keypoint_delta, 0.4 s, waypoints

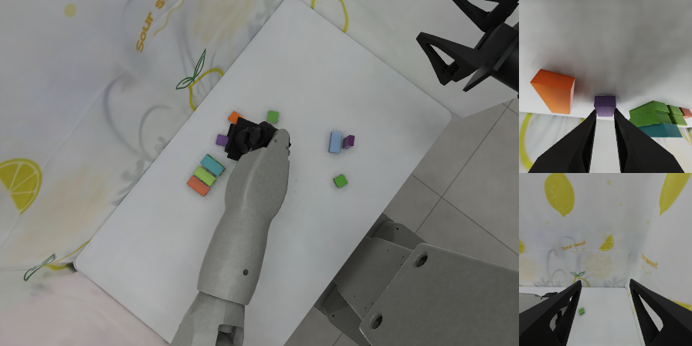R 253 403 242, -79 11 60, 60 0 80, 74. L -76 815 141, -49 86 13, -26 1 -97, 27. Camera 839, 0 100 7, 100 0 0

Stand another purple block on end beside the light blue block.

R500500500497500496502499503 L499438505561524511547525459
